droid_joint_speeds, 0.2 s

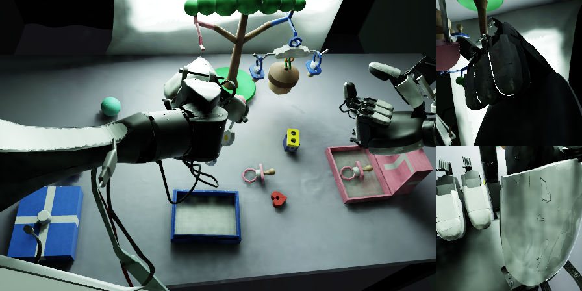R joints -29 -32 42 58 -19 62, 430 -135 249, 84 47 26, 2 -50 86, 34, tips 14 101 78, 14 41 83, 21 74 13, 40 72 5, 56 71 -7. L joints 21 -55 38 -103 -60 103, 433 84 168, 29 -83 -47, 88 42 -21, 36, tips 25 -100 79, 27 -38 81, 20 -73 15, 36 -72 4, 53 -71 -8. Camera -5 209 702, 54 -14 -83, -9 -99 11

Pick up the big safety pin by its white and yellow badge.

[-0.03, 0.21, -0.16, 0.58, -0.55, -0.07, 0.67, 0.000, 0.000, 0.000, 0.000, 0.000, 0.000, 0.000, 0.000, 0.000, 0.000, 0.000, 0.000, 0.000, 0.000, 0.000, 0.08, -0.12, -0.13, 0.13, -0.22, -0.87, 1.00, 0.000, 0.000, 0.000, 0.000, 0.000, 0.000, 0.000, 0.000, 0.000, 0.000, 0.000, 0.000, 0.000, 0.000, 0.000]
